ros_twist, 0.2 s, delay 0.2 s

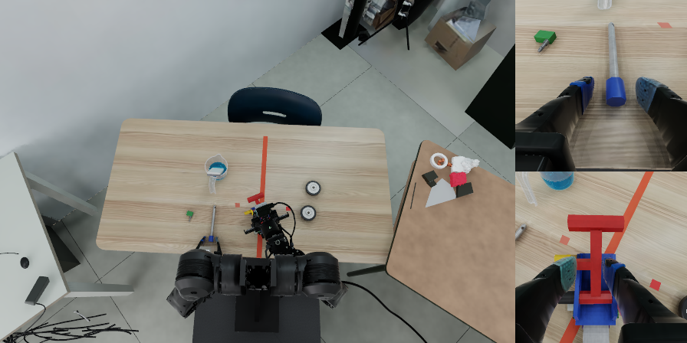R 242 -2 139, 73 30 -61, 39 -92 2, 24. L 152 194 18, 96 -4 -28, -4 -100 -1, 39. Camera -41 -6 1324, 35 1 -94, 2 -100 -1

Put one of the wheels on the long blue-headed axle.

right_twist: {linear: {x: 0.000, y: 0.000, z: 0.000}, angular: {x: 0.00, y: 0.00, z: 0.00}}
right_gripper: {position: 0.024}
left_twist: {linear: {x: 0.000, y: 0.001, z: 0.002}, angular: {x: 0.00, y: 0.00, z: 0.00}}
left_gripper: {position: 0.035}
